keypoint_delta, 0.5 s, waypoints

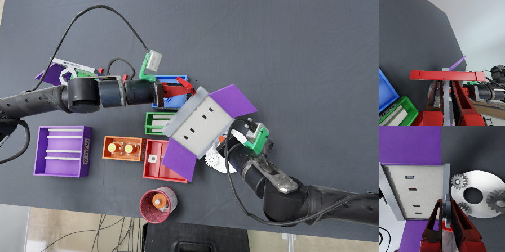R -18 567 32, -44 75 49, 57 66 -50, 11. L -103 491 159, 89 43 16, 45 -75 -48, 13. Camera 676, -19 97 13, 98 19 0

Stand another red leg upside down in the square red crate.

R502503498509511494496496504 L491497509494508512505489500
